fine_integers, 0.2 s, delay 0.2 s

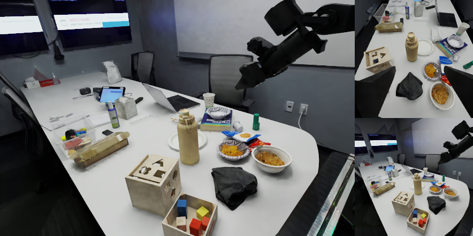R 344 3 406, 76 1 -66, 3 -100 1, 86. Camera 34 534 575, 71 -56 -42, -65 -75 -10
34442,345,40640,-28569,-438,-13033,8554

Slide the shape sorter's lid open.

36254,1543,40384,-28621,-849,-12606,8554
